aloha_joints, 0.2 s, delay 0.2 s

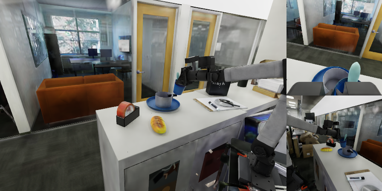R joints -21 85 66 7 -2 -6, 446 -172 203, 93 -32 -20, -31 -95 9, 5. Camera 197 624 434, 49 -79 -37, -85 -53 2
[-0.371, 1.476, 1.157, 0.124, -0.040, -0.103, 0.07]

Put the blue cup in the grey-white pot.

[-0.384, 1.715, 1.418, 0.057, -0.182, -0.174, 0.00]
